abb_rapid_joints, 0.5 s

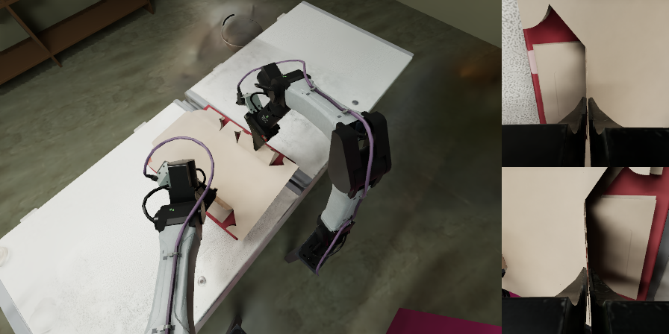R joints -20 103 83 -60 -30 -16, 343 -272 118, 32 42 -85, 6 -90 -43, 2. L joints -38 102 78 -31 -1 -48, 336 -60 115, 46 -34 -82, 8 -91 42, 2. Camera 90 18 777, 29 -31 -91, -72 -69 0
T_ROB_R: MoveAbsJ [-20.0,103.0,83.4,-60.2,-30.5,-16.2], vmax, fine, tool0;
T_ROB_R: g_MoveTo 2.3;
T_ROB_L: MoveAbsJ [-37.7,101.8,78.2,-31.4,-1.1,-48.1], vmax, fine, tool0;
T_ROB_L: g_MoveTo 1.7;

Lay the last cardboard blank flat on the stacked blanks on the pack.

T_ROB_R: MoveAbsJ [-20.8,103.2,83.3,-60.0,-30.8,-17.2], vmax, fine, tool0;
T_ROB_R: g_MoveTo 0.0;
T_ROB_L: MoveAbsJ [-38.5,102.8,79.1,-31.4,-1.1,-48.2], vmax, fine, tool0;
T_ROB_L: g_MoveTo 0.0;
